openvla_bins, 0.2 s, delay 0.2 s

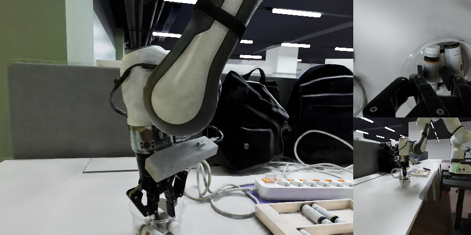R -28 215 452, 11 97 23, -79 22 -57, 35. Camera 311, 4 -99 -13

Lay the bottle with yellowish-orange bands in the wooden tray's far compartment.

128 128 128 128 128 128 102
